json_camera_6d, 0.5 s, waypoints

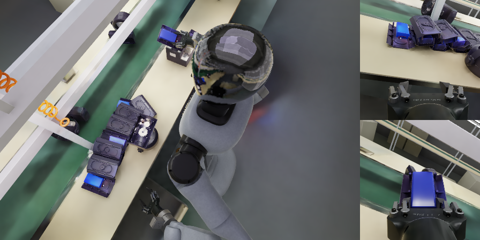R -50 -514 1171, -78 -35 51, 34 -93 -11, 54. L -200 406 1028, -62 -31 72, 48 -88 4, 70. Camera 1911, 0 -35 -93
{"right": {"position": [-0.050, -0.514, 1.171], "rotation": [-0.517, -0.086, -0.852, 0.343, -0.933, -0.113], "gripper": 0.054}, "left": {"position": [-0.200, 0.406, 1.028], "rotation": [-0.621, -0.366, -0.693, 0.475, -0.879, 0.039], "gripper": 0.070}}

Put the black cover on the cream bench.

{"right": {"position": [-0.014, -0.558, 1.194], "rotation": [-0.520, -0.189, -0.833, 0.407, -0.912, -0.047], "gripper": 0.040}, "left": {"position": [-0.180, 0.456, 1.054], "rotation": [-0.644, -0.415, -0.642, 0.456, -0.883, 0.114], "gripper": 0.065}}
